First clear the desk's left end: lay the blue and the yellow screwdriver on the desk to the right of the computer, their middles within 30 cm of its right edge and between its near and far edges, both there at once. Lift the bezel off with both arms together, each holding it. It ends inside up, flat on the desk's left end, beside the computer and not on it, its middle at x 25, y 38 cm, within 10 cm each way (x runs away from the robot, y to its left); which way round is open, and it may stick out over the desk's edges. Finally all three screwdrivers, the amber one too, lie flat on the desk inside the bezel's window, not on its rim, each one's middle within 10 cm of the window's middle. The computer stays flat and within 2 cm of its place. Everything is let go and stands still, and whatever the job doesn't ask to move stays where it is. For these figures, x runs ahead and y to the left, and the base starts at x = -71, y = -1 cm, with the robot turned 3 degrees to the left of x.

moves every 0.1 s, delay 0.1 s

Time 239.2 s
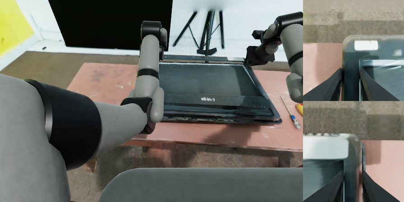C548 R616600403503587550600500494025e590551302 L501601409503579561600500495025e493572302

R500453505513501499490 L494451509514500500490
R498451505514501499490 L493449508515501500490
R494450504516501498490 L490449506517501499490
R493450503517501498490 L490449506518501498490
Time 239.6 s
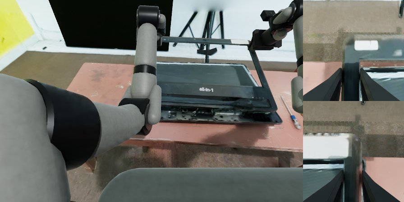C548 R613581406504575566600501494025e593558298 L498580412503566575600501495025e491573302

R489450502518501498490e501518492 L487451503519500499490
R486454500518500498490e499518493 L485454501519501499490
R484455498519500498490 L483454499520501499490
R483456497519501499490 L482454498520501499490
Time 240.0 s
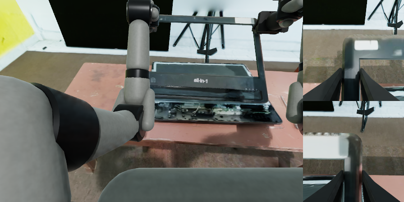C548 R607559407505553585600500494025e592566296 L492558414505540592600501495025e487578300

R481458496519501499490 L481457496519501499490
R480459495519500499490 L479458495519501498490
R478461494519500499490 L477461494519501498490
R477463493519501499490 L477463494519501498490
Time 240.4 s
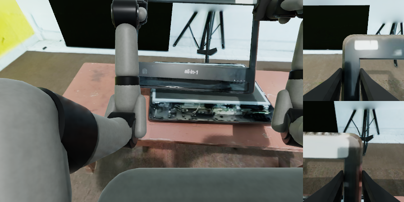C548 R599544405506531595600500494025e587574294 L484543413505517598600501495025e483582298

R476468493519501499490 L475466493519501499490
R474470493519501498490 L473469492519500499490
R474474492519501498490e475521496 L472474492519500498490
R473475491519501499490e472521496 L472475491519501498490
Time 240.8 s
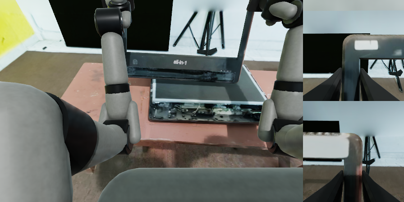C548 R587529402506500600600500494025e580582292 L472529410506486599600500494025e479586295

R472480491519501499490 L469477490519501499490
R473483492517501499490 L472481491518501499490
R485491494510502499490 L483490495511501499490
R488494495508501500490e481509497 L489492496509501499490
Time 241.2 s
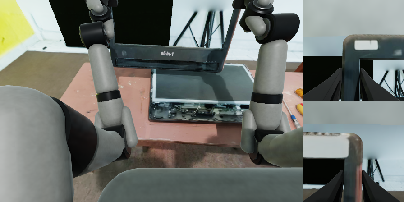C548 R576523400505479598600500495025e573588290 L461522407505465594600500495025e478589293

R487490494510501500490e478510497 L487490495511501499490
R487491494510501500490 L485490494510501499490
R492495496506501500490 L492493496506501499490
R495497498504501499490 L494495497505501500490
